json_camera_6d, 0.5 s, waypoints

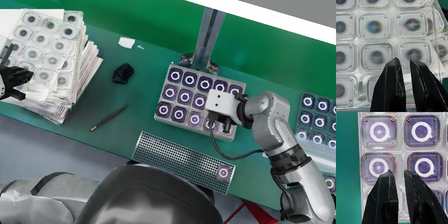R 128 9 660, -41 9 91, 28 -93 22, 10. L -301 -83 544, 21 -34 92, 93 36 -8, 10. Camera 720, 0 -22 -98
{"right": {"position": [0.128, 0.009, 0.660], "rotation": [-0.866, -0.348, -0.359, 0.282, -0.933, 0.224], "gripper": 0.010}, "left": {"position": [-0.301, -0.083, 0.544], "rotation": [0.306, -0.868, -0.391, 0.928, 0.363, -0.080], "gripper": 0.010}}

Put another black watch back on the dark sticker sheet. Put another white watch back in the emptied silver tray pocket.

{"right": {"position": [0.129, 0.005, 0.661], "rotation": [-0.867, -0.351, -0.353, 0.290, -0.933, 0.215], "gripper": 0.009}, "left": {"position": [-0.304, -0.082, 0.546], "rotation": [0.282, -0.889, -0.361, 0.941, 0.330, -0.077], "gripper": 0.008}}
